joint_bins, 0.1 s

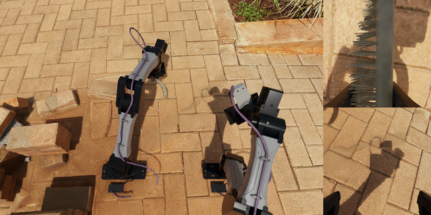R joints -19 44 62 -66 -20 -41, 208 -240 279, 69 13 -71, 40 -89 23, 82. L joints -19 134 121 -64 -11 -28, 495 97 97, 27 10 -96, 20 -98 -5, 33. Camera -170 34 966, 47 2 -88, 0 -100 -2

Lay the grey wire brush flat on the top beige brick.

128 128 128 128 128 128 229 129 119 118 128 128 125 83
